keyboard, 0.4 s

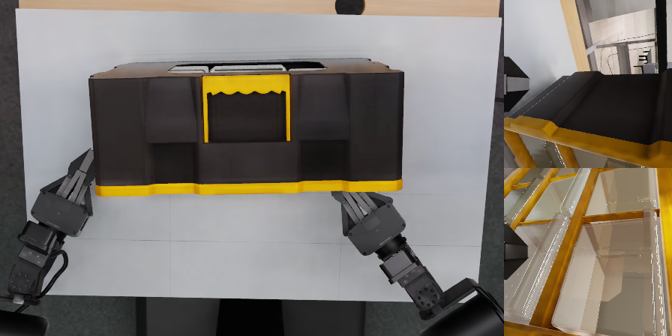R 120 1010 -233, -60 26 76, 79 0 62, 0. L -264 1088 -226, 41 41 81, 89 0 -45, 0. Camera 1173, 0 98 -21, 100 0 0

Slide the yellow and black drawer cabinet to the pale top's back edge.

R> f2 s9 L> d35 f11 s42 i5 e16 l3
